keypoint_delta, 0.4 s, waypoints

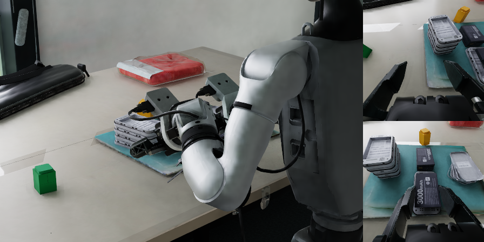R 59 510 1239, -52 58 62, 75 -3 66, 47. L -56 499 1134, -54 55 64, 76 -1 65, 74. Camera 550, 0 37 93, 100 0 0

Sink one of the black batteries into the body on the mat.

R501502500510500507493500492 L500500500503500503496500497
